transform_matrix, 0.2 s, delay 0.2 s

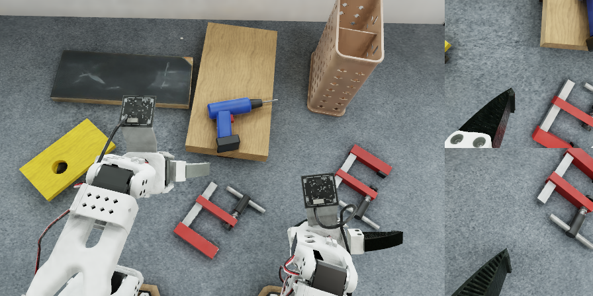R 128 -163 58, 55 -19 -81, 7 -96 27, 110. L 185 69 97, 46 -11 -88, -2 -99 11, 73. Camera 3 5 560, 42 -3 -91, 3 -100 5
right matrix: 0.830 0.073 0.552 0.128 0.211 -0.959 -0.190 -0.163 0.516 0.275 -0.812 0.058; gripper: 0.110
left matrix: 0.890 -0.023 0.456 0.185 0.030 -0.994 -0.109 0.069 0.455 0.111 -0.883 0.097; gripper: 0.073

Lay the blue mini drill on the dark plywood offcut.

left matrix: 0.900 -0.001 0.435 0.217 0.077 -0.984 -0.162 0.028 0.428 0.180 -0.886 0.100; gripper: 0.059
